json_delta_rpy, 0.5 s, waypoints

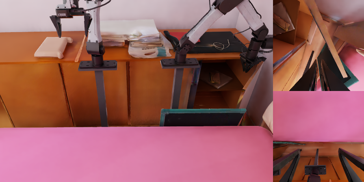R 274 -273 504, 46 1 -89, -1 -100 -1, 98. L 16 617 156, -6 0 -100, 93 36 -5, 13. Camera 1131 -75 855, -80 4 -59, 5 100 0

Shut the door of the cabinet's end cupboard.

{"right": {"position": {"x": 0.0, "y": 0.2, "z": 0.1}}, "left": {"position": {"x": 118.6, "y": 8.4, "z": -27.9}, "rotation": {"roll": -1.3, "pitch": -3.4, "yaw": -1.4}, "grip": 0.00}}
